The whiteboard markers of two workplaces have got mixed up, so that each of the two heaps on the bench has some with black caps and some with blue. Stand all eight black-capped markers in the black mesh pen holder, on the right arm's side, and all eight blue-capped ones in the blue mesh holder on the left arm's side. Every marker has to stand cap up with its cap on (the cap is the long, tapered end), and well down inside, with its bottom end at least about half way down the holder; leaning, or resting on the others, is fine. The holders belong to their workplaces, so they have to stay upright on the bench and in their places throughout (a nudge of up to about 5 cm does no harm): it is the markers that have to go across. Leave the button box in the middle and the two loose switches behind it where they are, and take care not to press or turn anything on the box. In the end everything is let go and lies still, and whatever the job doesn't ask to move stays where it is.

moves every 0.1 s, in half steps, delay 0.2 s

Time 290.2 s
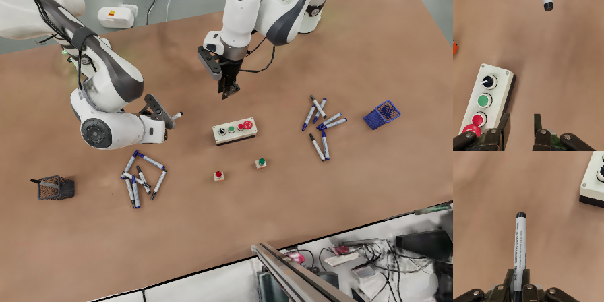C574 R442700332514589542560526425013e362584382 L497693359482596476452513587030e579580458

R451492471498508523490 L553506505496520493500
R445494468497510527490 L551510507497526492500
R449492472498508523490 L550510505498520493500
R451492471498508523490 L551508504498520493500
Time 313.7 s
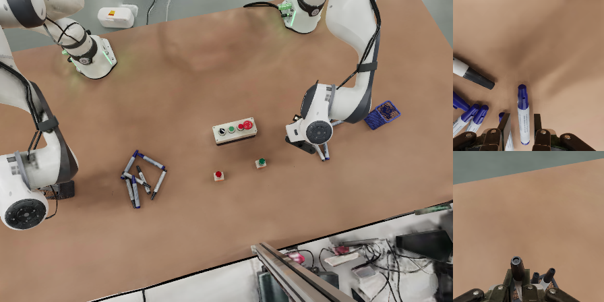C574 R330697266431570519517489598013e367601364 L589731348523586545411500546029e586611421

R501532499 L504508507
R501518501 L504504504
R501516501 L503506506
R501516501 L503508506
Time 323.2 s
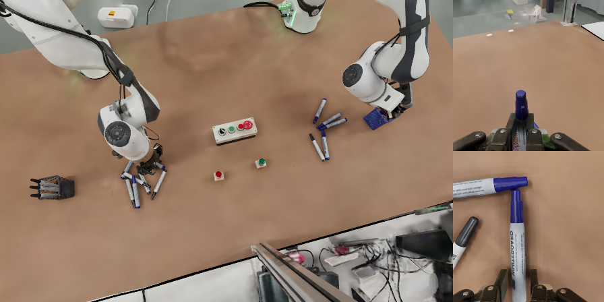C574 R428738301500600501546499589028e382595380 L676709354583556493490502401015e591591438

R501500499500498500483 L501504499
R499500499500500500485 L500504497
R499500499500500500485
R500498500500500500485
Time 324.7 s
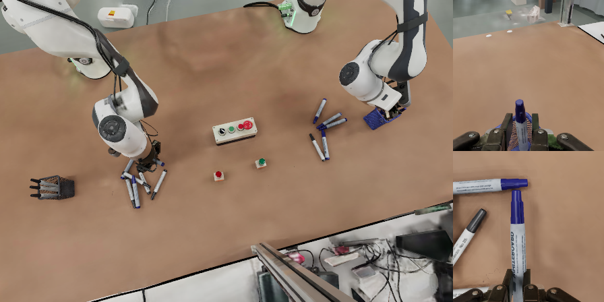C574 R430728303501600501539499592015e380590385 L671706353582556492489502401025e590589440

R536480528499462499490 L447482510505498518515
R529484524499462499490 L447490510505498518513
R531488526499464499490 L447492508506500517500
R534488528499464499490 L444492508505500518500
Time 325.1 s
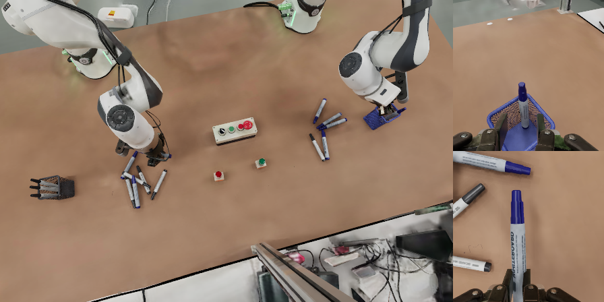C574 R438724308502600501511499599015e380588388 L661702354576565493489503401038e592584447

R533486526499462499490 L447490510505500518500
R532486527499462499490 L449488510505500518500
R532486527499462499490 L445492509505500518500
R533486526499462499490 L445492509505500518500
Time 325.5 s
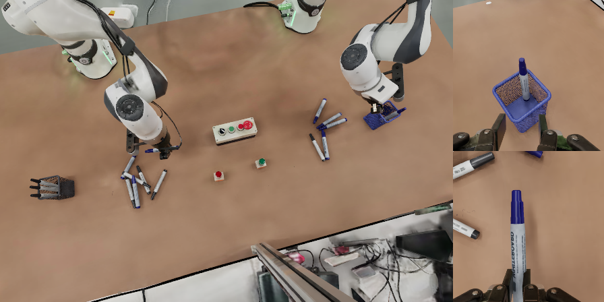C574 R445722314503600500483500598015e379587390 L650701355567574495488504401040e593581452

R533488526499464499490 L447492508505500518500
R535488524499464499490 L448492509505500518500
R535488527497462500490 L447492508505500518500
R535486527496462499490 L445490509505500518500
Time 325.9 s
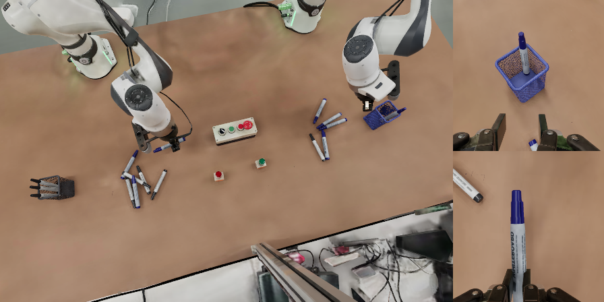C574 R453719320504600500455501590015e379586391 L638700356556583497487506401040e595579456

R533488526497462497490 L445490509504500520500
R535490524499462499490 L448490509504500520500
R535490524497464500490 L448492509505502518500
R538488524497464500490 L445492509505502518500
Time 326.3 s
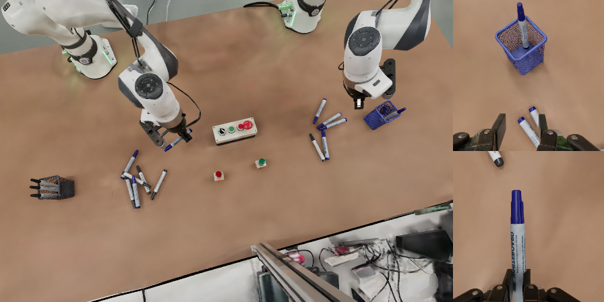C574 R461716326505600500431504573015e379586393 L627698357544590499486506401040e595577459

R538490527496462499490 L444492508505500518500
R536490526497462497490 L447490508505500518500
R536492523496462499490 L447490508505500518500
R538490524497462500490 L445490509504502520500
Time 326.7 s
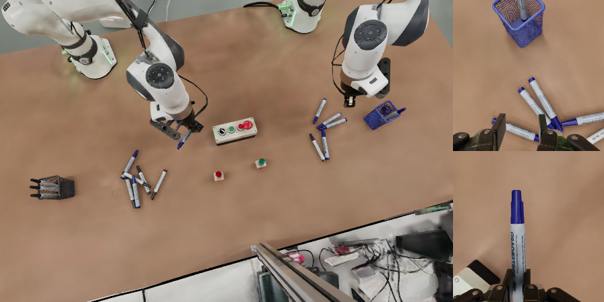C574 R468714333506600499414506550015e380586394 L616697358532595502484507401040e596576461

R538492524497464500490 L445492509504502520500
R539490525497464500490 L447492508504500520500
R538492524496462499490 L445492509505500518500
R538492524496462499490 L447490508505502518500
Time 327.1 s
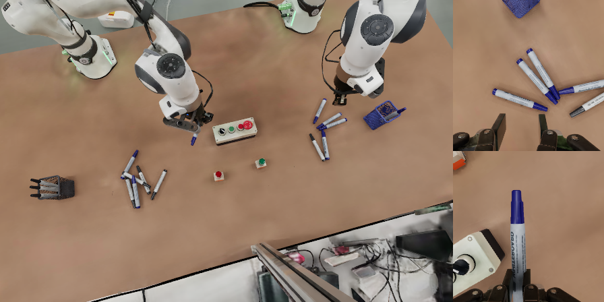C574 R476712338507600499403507524015e382587394 L604696358518598503483507402040e596576463

R538492524496462499490 L447490508504502520500
R538492524496462499490 L447492508504500520500
R539492525497464500490 L445492509504500520500
R539492523497464500490 L445492509503502517500
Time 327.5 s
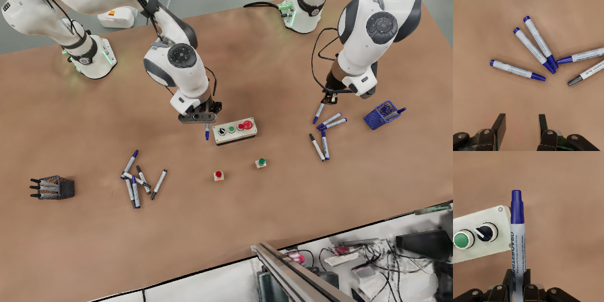C574 R484710344508600498401508494015e384588394 L592694359504600506481506402040e595576463

R539492523496462499490 L447492508503502517500
R539492523496462499490 L445492509504502520500
R538492524494464500490 L444490508504502520500
R541492524494464500490 L447492508504500520500
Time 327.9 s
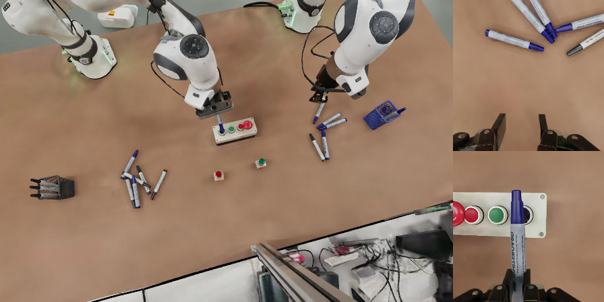C574 R492708350510600498406508466015e386589394 L581693360491599508480506402040e595576463

R541492524494462500490 L447492508502500518500
R539494523496462499490 L447494508502502518500
R540492521496464499490 L447494508502502518500
R540494521496464499490 L445494506504502520500
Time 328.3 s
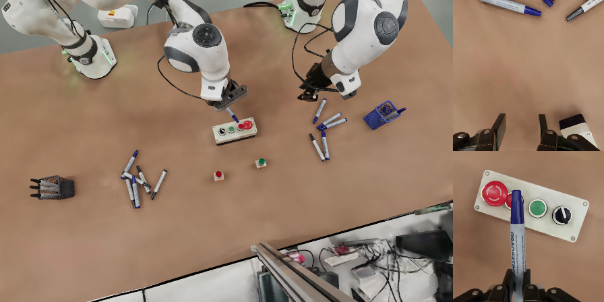C574 R501706356510599497420507441015e389591394 L569692361477597509479504402040e594576463

R542494523494462500490 L446494505504502520500
R542494523493462499490 L445494506504502520500
R542494523493464499490 L445494506502502518500
R524498512497480500490 L469496507502500510500
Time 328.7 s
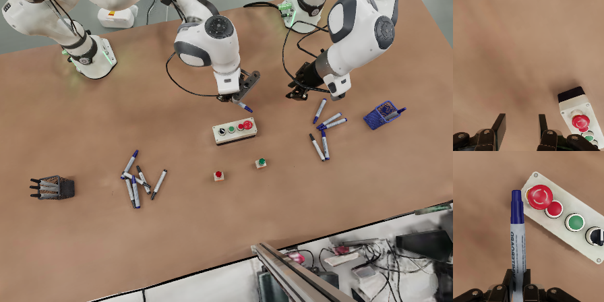C574 R509705362512599497440505420015e393594393 L558691362464593511477502403040e593576462

R521498506497482500490 L473496505503500508500
R524498506496478499490 L469496504502500510500
R530498514496478499490 L462496506502502513500
R517500508497488500490 L480500504502502507500
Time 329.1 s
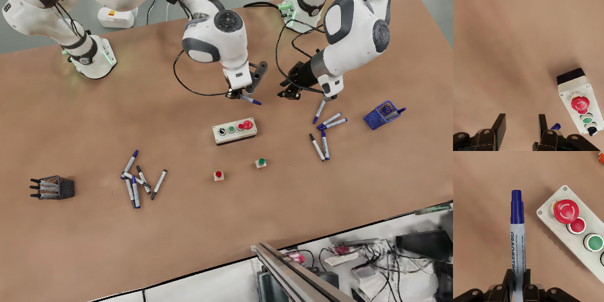C574 R514704365513599497456503410015e395597392 L550690363456589512477502403040e593576462

R513500501499490501490 L486498503500500506500
R513500501497488500490 L485496505500500506500
R517500505499488499490 L480498506502502507500
R514502502499490499490 L485500505
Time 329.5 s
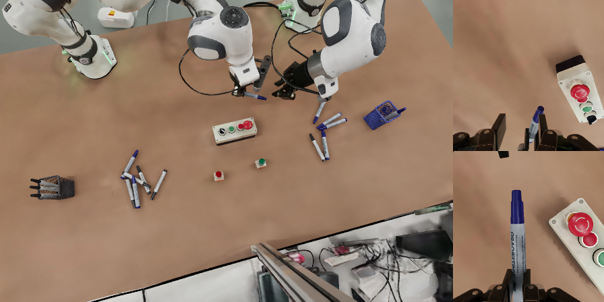C574 R518704367513599496467501406015e397599392 L545689363451586512477501403040e592577461

R514500499499490499490 L486500503502500504500
R516500501497490500490 L483498503500500506500
R513500504497492500490 L485498505500500506500
R509500503 L493500504
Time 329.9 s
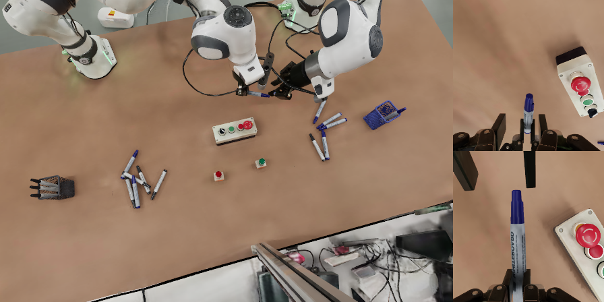C574 R520704368514599497474500403015e399601392 L542689363448584513477500403040e591577460

R503500497
R501500496
R501500496
hold
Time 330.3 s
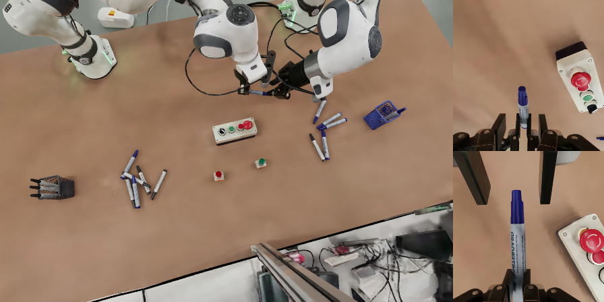C574 R522704369513599496477499403015e400602392 L541689364446583513477500403040e591577460

hold
hold
hold
hold
hold
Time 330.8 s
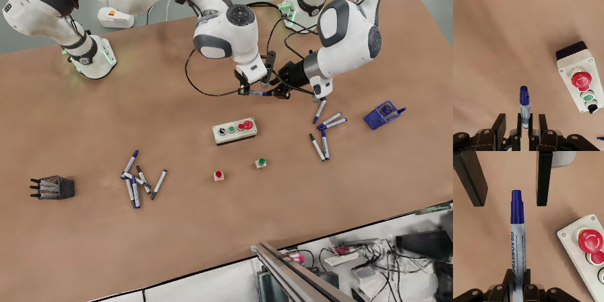C574 R522704369514599496477499403015e400602392 L541689364446583513477500403040e591577460

L489512503
L479524505501502501500
L473536502
L477536498
L482526499
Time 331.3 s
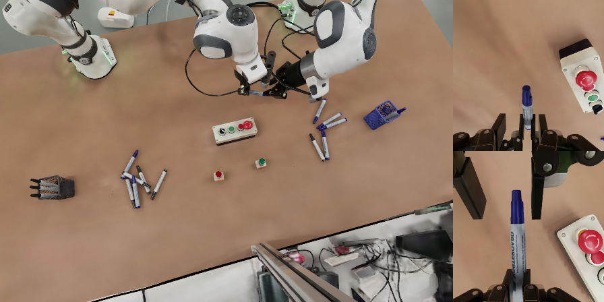C574 R522704369514599496477499403015e400602392 L538692365446583514476501403040e591577460

L483518501
L489514500
L490514499
L491514497
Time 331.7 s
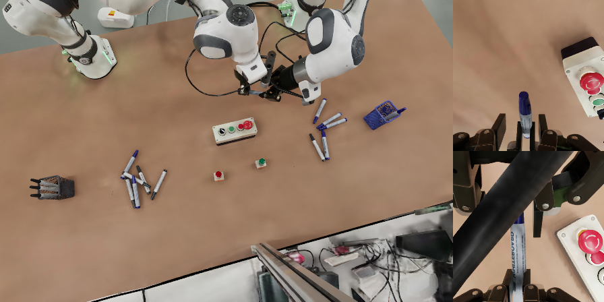C574 R522704369514599496477499403015e400602392 L535697366446583514476501403040e589579457

L490514499
L490514499
L491510497
L494508497499500501460
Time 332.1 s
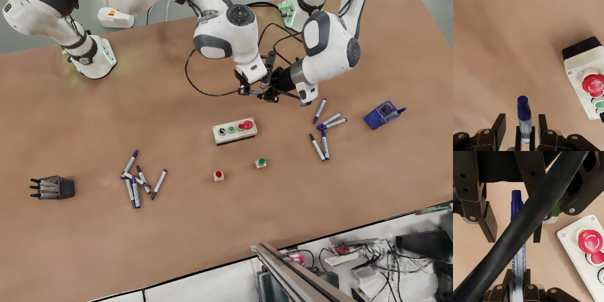C574 R522704369514599496477499403015e400602392 L533699366446583514476501403040e588579456

L494506497499500501460
L496504499500500500462
L497504497500500500472
L499504499500500500481
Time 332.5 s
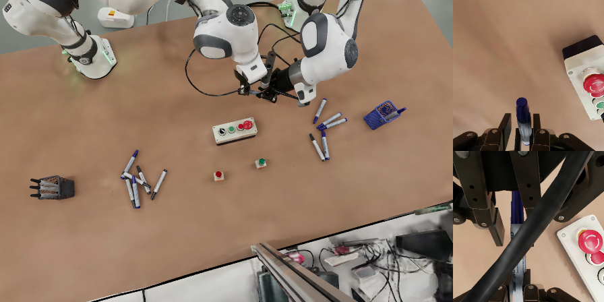C574 R522704369514599496477499403015e400602392 L533701366446583514475500403023e587580456

L499502499500500500485
L499502499500500500485
L499502499500500500485
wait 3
R501496499500500500515
R500496500500500500515
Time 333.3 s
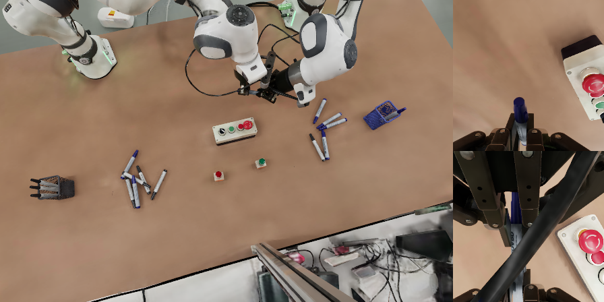C574 R522704369514599496477499403015e400602392 L532701366446583514475500403015e587580455

R490468493500502500515 L528500496500498497490
R477446492501502501508 L558498491500498494490
R476448497 L559494492498500493490
R465482484506506503500 L550490500500500492490
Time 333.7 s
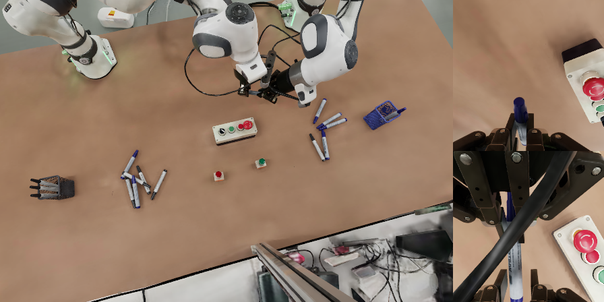C574 R521700367514599495476499403030e399600392 L536702365447584513476500403015e587580455

R455512466507512501500 L547490500498498487490
R449510452507514501500 L558488496498498485490
R450502457507514501500 L559486498497498483490
R452504466507514501500 L557488498497498483490
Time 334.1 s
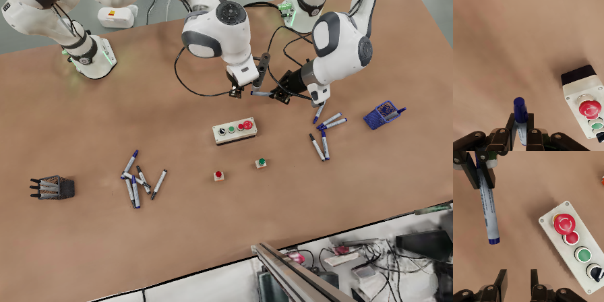C574 R513696361512599497469501405030e393596391 L547701364453587512477501403015e590579457

R452510464506512503500 L555490499498498485490
R450510459506512503500 L557488498498498485490
R452508461507514501500 L559486498498498485490
R453510462507514501500 L557486498498498485490
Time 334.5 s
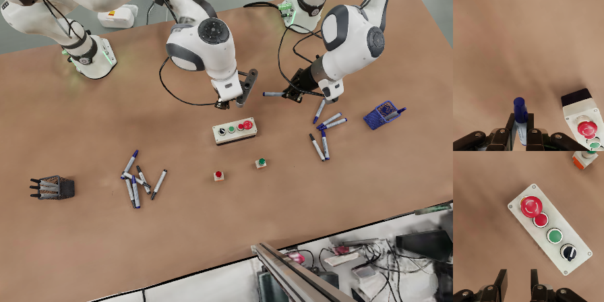C574 R503697351510599500460504409030e388593389 L559699364463592510478502402015e592577460

R452508461506512503500 L557488501498498485490
R453510462506512503500 L558488499498498485490
R453510462506512503500 L558488499497498486490
R452510461506512503500 L559488498497498486490
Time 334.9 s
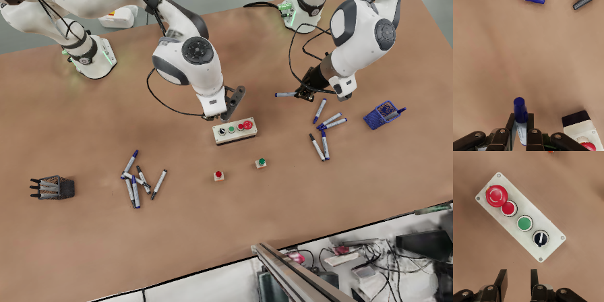C574 R493699341509600502450506414030e384591387 L570697363473596509479503402015e595576463

R452510461506514503500 L558488499497498483490
R453510462506514503500 L555488497497498483490
R453510459506514503500 L557488498495498485490
R453510462506512503500 L558488499497498486490
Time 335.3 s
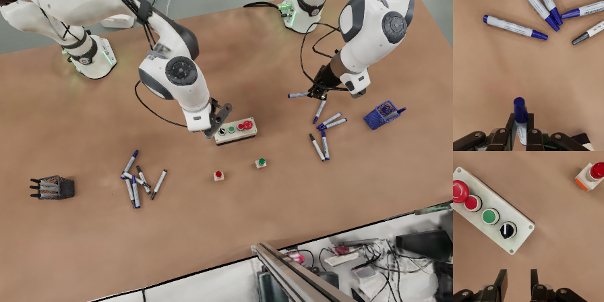C574 R482700331507600505441508420030e381591385 L582695363484598507481503402015e597575465

R456510462506512503500 L558488499498498485490
R455512461506512503500 L557488498497498483490
R455512461506514503500 L557488498497498483490
R458512461506514503500 L557488498495498485490
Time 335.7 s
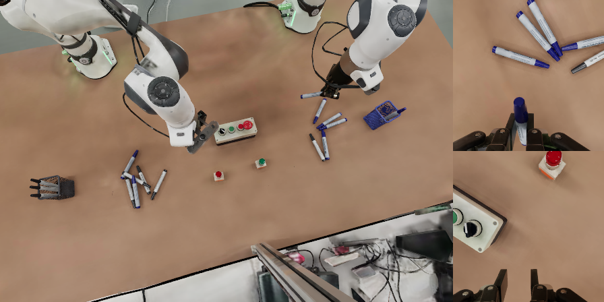C574 R472702322505600507433509426030e378591382 L594693362494600505482504402015e599574467

R456512459506512503500 L559488498497498486490
R456512459506512503500 L559488498495498485490
R456512459506514503500 L557488498495498485490
R459512459504514504500 L557488498495498485490
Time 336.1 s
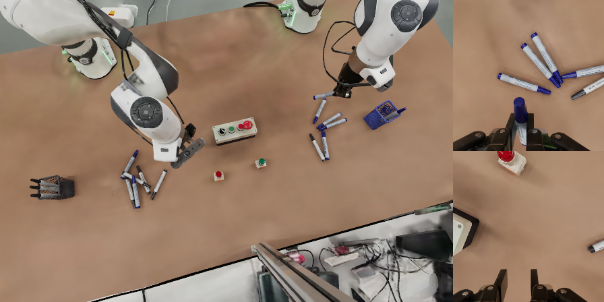C574 R462704312504600509426509434030e376591379 L605691362505600503483503401015e600574469

R459512459506514505500 L558490499495496485490
R459512459504512504500 L559490498495496485490
R456512456506512503500 L557490498495498485490
R455514458506514503500 L558488496495498485490
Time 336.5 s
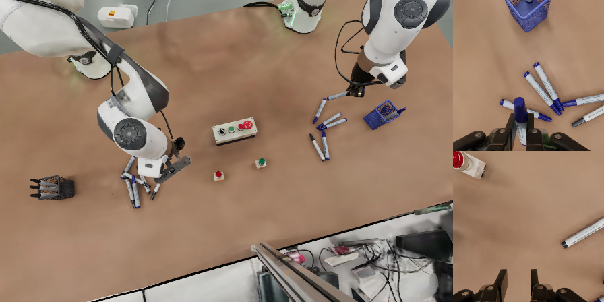C574 R452707303502599512419508443030e374594375 L617690362516599500486503401015e601574470

R459514459506514503500 L558490496495498485490
R459514456504512504500 L558490499495498485490
R459512459504514504500 L559490498495498485490
R459512459504514504500 L557490498495498485490
